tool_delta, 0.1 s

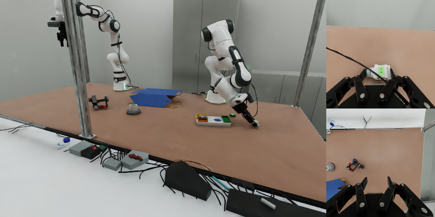R -775 14 1581, -7 100 -1, -89 -6 46, 71. L 577 471 1100, 68 71 -20, -28 -1 -96, 80. Camera 487, 0 32 95, 100 0 0

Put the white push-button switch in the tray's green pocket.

R486468531510502502466 L529498469501487499460
